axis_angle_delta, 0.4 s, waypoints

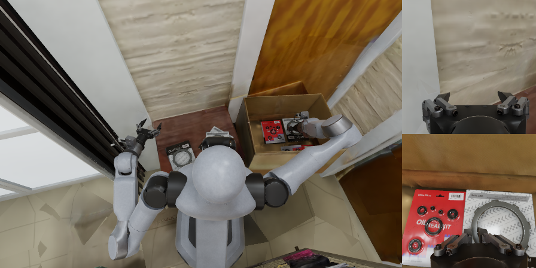R 525 -526 -119, 44 4 -90, 15 -99 3, 13. L 415 324 155, 92 -27 -29, -27 -96 3, 90. Camera -176 34 1165, 45 2 -89, 2 -100 -2

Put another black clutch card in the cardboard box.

right position: 1.3 -1.5 -2.3; rotation: -0.87 0.44 0.23 0.6; gripper: 0.0
